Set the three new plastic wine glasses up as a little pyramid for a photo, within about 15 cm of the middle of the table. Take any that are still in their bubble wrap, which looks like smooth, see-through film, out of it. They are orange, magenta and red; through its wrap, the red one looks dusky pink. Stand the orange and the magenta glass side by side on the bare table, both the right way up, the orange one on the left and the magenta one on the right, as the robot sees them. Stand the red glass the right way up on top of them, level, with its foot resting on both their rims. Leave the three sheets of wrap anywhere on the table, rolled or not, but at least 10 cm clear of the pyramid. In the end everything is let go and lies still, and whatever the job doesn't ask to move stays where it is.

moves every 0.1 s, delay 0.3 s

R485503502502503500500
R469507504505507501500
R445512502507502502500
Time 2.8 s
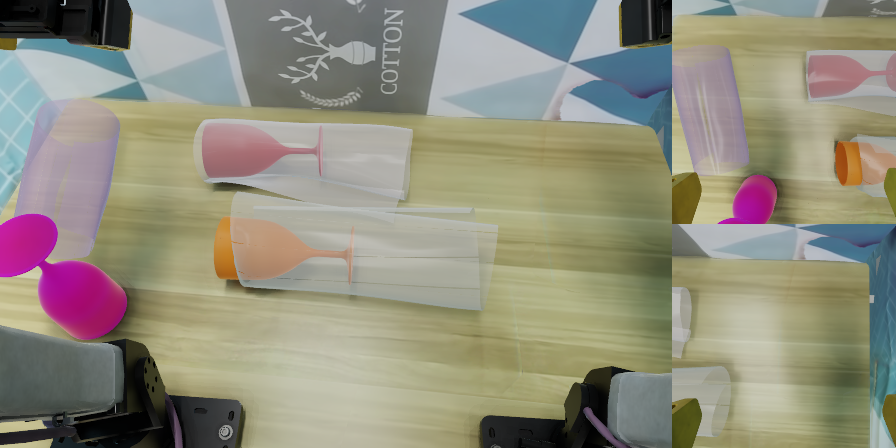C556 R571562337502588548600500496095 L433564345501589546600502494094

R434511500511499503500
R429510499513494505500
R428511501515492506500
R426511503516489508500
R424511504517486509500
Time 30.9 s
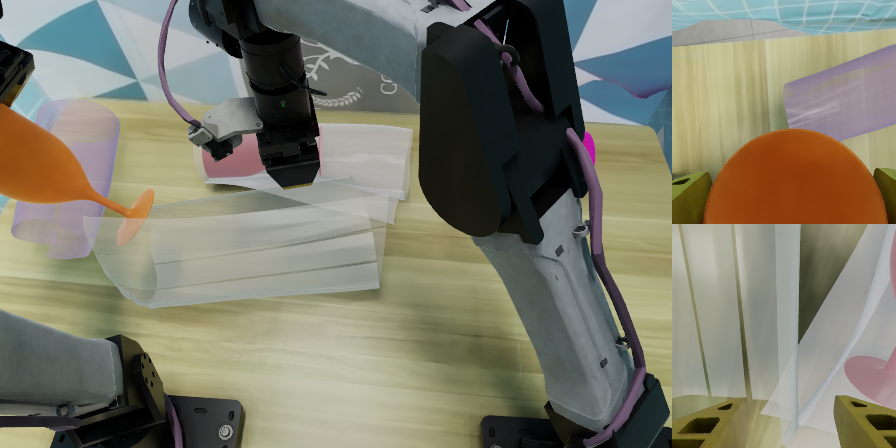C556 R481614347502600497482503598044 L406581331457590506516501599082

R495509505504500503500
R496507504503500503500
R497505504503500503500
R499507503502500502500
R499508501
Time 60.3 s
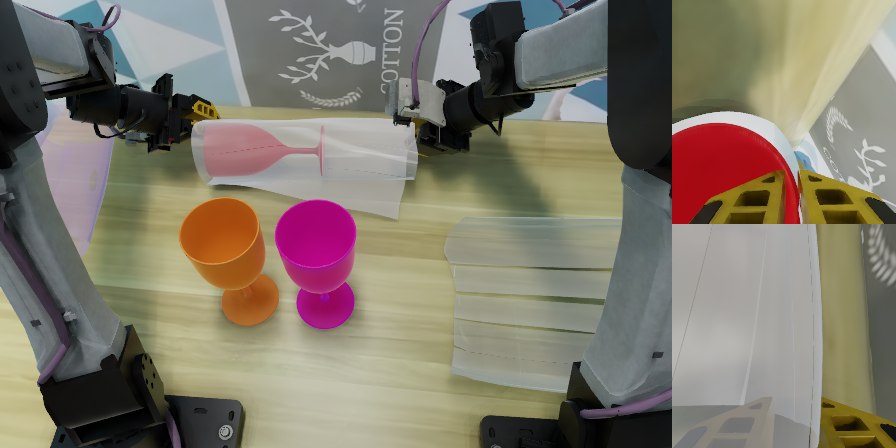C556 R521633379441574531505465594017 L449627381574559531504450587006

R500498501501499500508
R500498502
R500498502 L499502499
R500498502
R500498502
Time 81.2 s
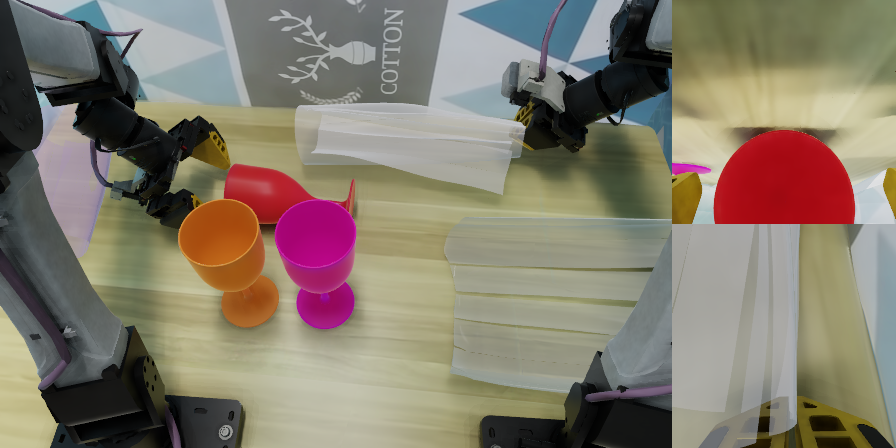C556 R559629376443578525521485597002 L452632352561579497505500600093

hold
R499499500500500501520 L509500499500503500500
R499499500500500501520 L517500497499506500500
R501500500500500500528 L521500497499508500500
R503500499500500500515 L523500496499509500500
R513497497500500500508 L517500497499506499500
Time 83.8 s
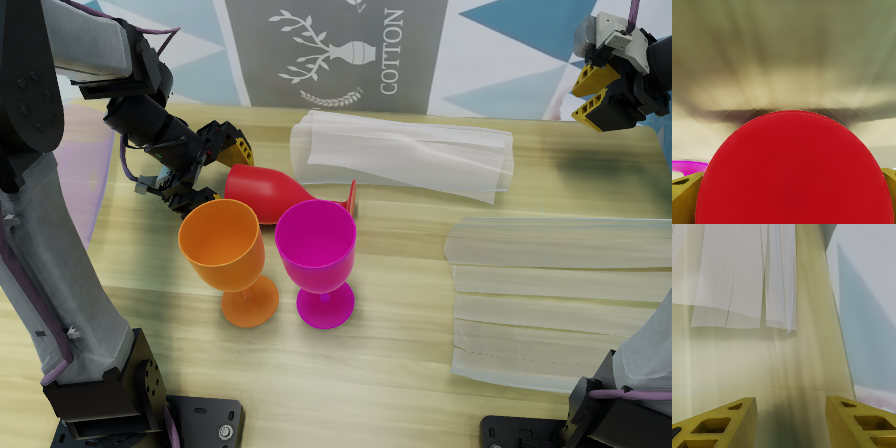C556 R573609369442578526521484596036 L460632351560580489517501599081

R500497498
R500496498
R500497499
R500498499
hold
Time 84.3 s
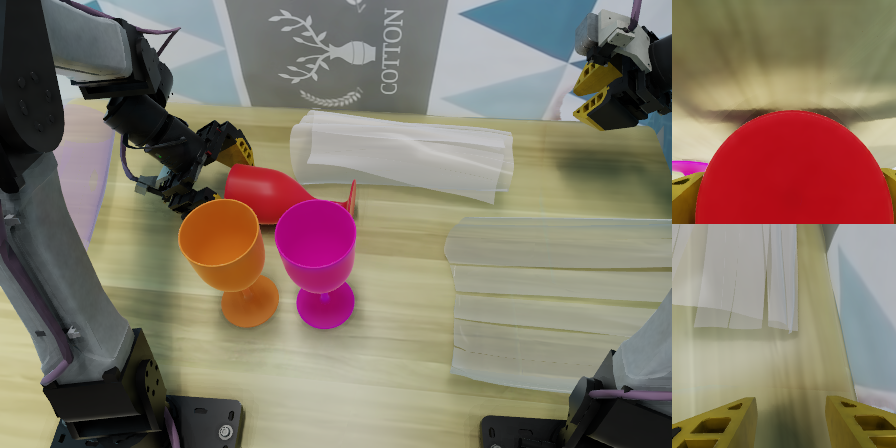C556 R573608369442578525521484597036 L460632351560579489517501599081

hold
hold
hold
L502487500500502500490
L505474499500504500490
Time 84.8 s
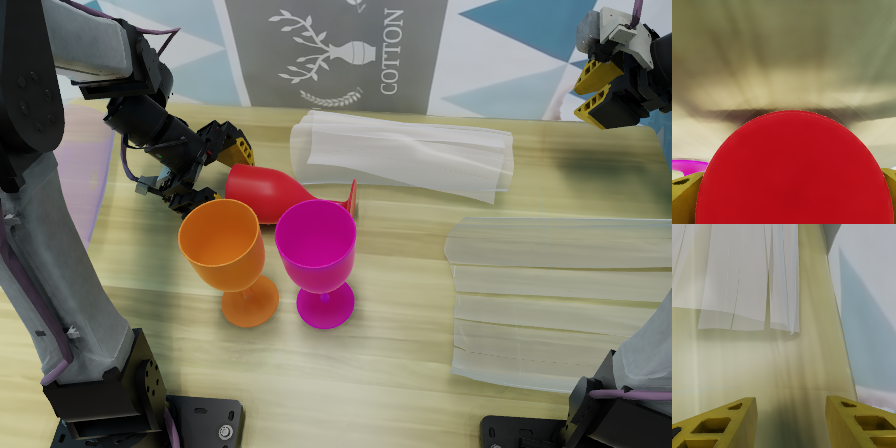C556 R573608368442577525521485597036 L461632351560579489517501599081

L509456509507512501490
L512443517514519502490
L515431523523526502490
L513426523528530503490
L511427516531532504490
L509428512532534505490
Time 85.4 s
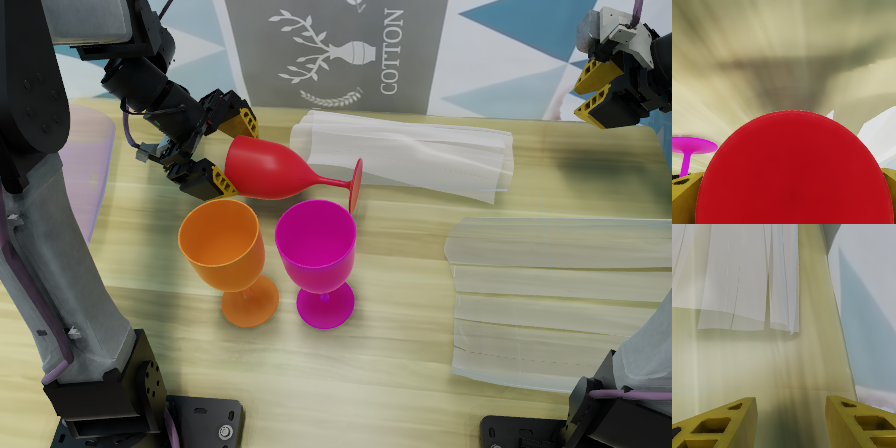C556 R573608368442577525521485597036 L464617359559580490531488594081

L509433504533534506490
L509435501534534506490
L509441494533533506490
L509441492534532505490
L510442487535532505490
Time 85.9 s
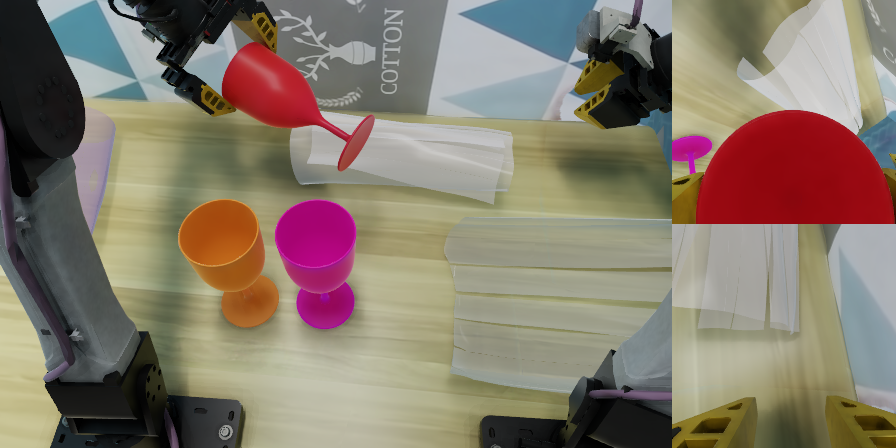C556 R573608368442578525521485597036 L470591368556583501564456563081

L510442483536532505490
L511443478538533505490
L511444475539533505490
L510446469540534504490
L510447466542535504490
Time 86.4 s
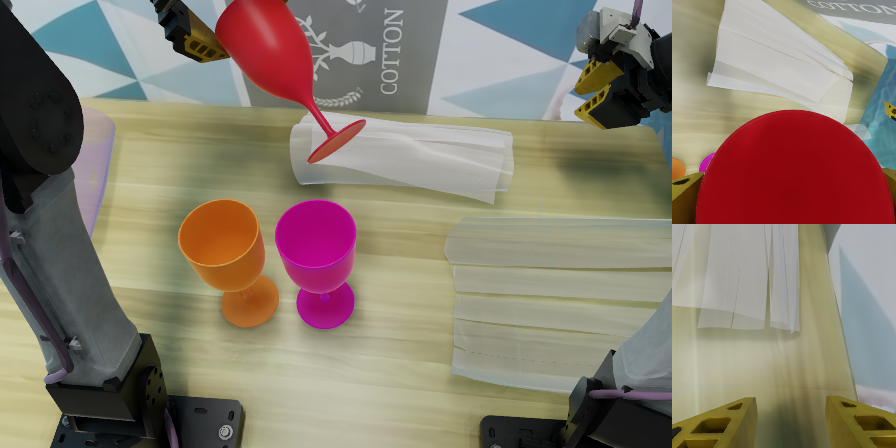C556 R573608368442578524521485597036 L474572364557582511580442514081

L510451458543536503490
L511455453544538503490
L509464446543538502490
L507470445544539502490
L505482444543537502490
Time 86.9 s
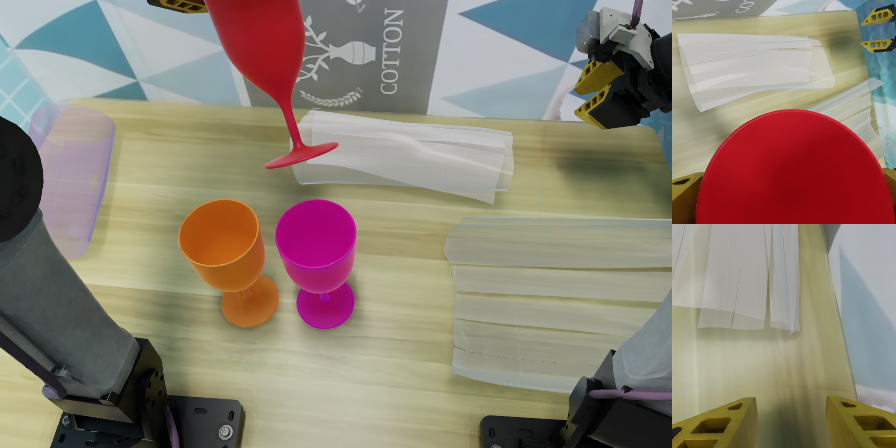C556 R573608368442578524521485597036 L478555349561577521576452456081

L504488445543537502490
L503500452538531501490
L502507461535526500490
L502514477524517500490
L502515491517511499490
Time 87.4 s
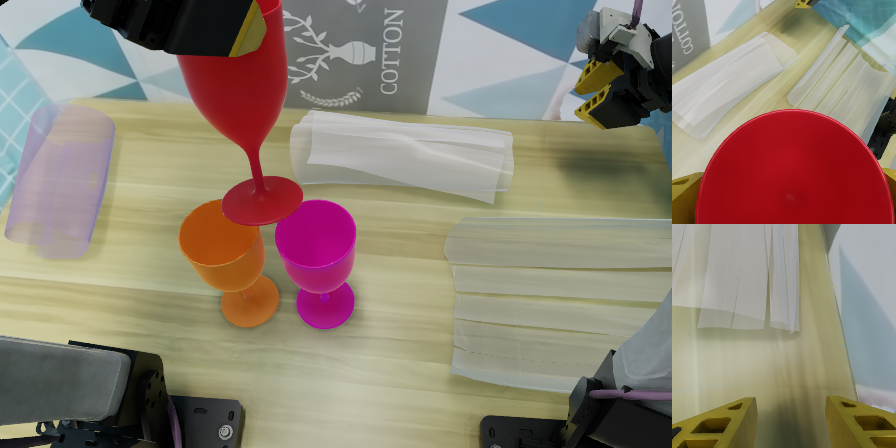C556 R573608368442578524521485597036 L478550324569568523547481414081

L503506503513506499490
L503501508510503498490
L502495510510501498490
L502495509509501498490
L502495508508501498490
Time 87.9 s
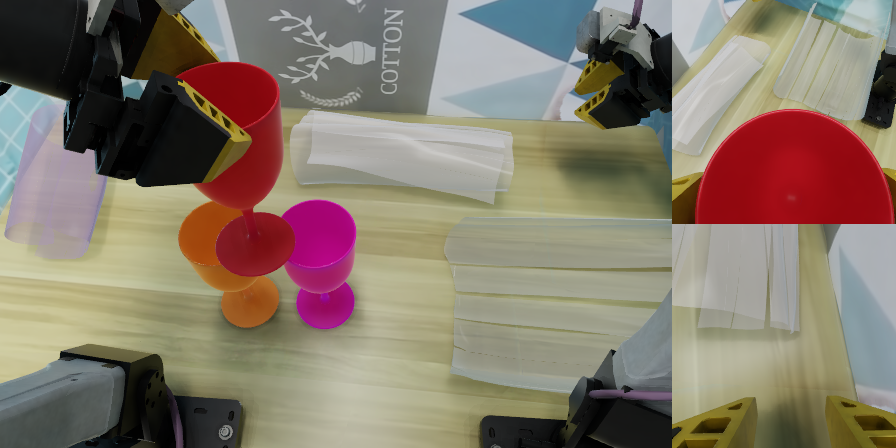C556 R573608368442578524521485597036 L478556314572566521534494406081

L502496508507501498490
L502496506506500498490
L501496505505500499490
L500496503504500499490
L500497502
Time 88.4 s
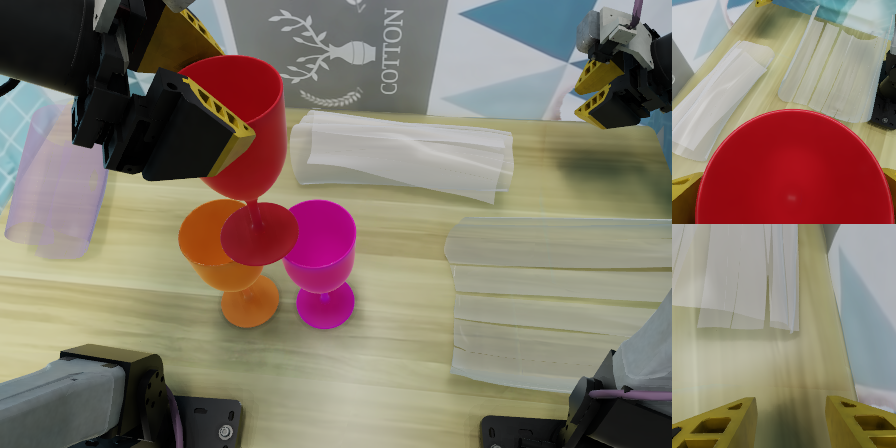C556 R573608368442578525521485597036 L478556316573564523533497406081

hold
hold
hold
hold
L500504499
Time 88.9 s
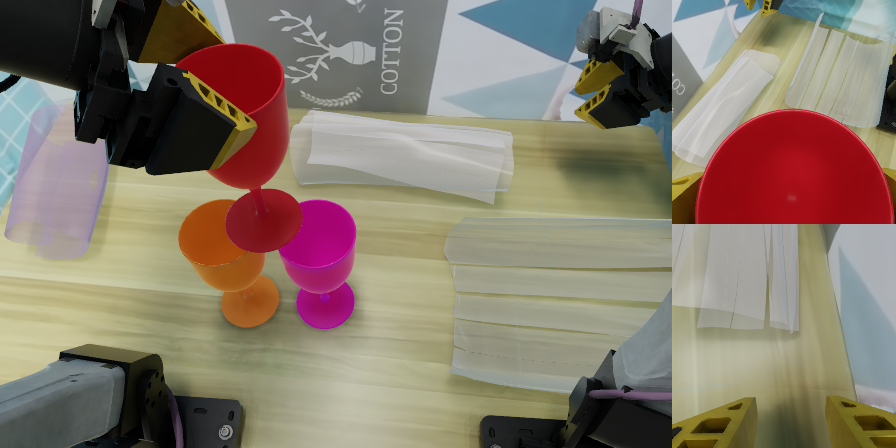C556 R573608368442578525521485597036 L478555317574563525532500405081

L500508499
L500510499
L500510500
L500508501
L500508501
L500506501
L500505500
L500503500
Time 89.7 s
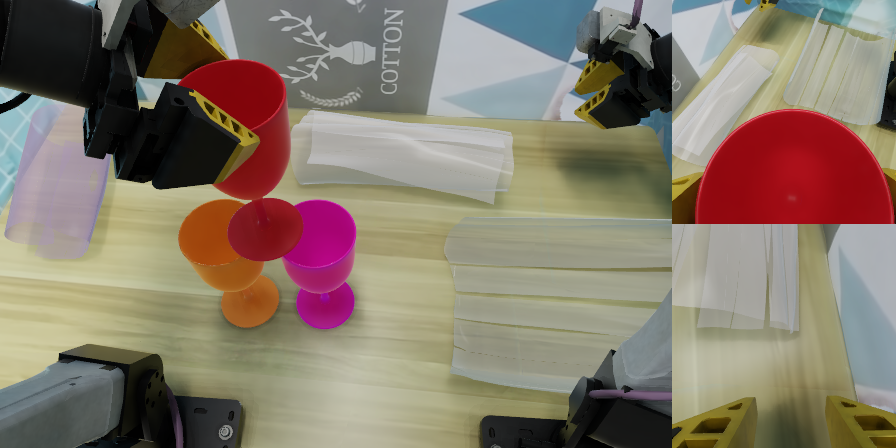C556 R573608368442578525521485597036 L478559317574563525532499405081

L500502500
hold
hold
hold
hold
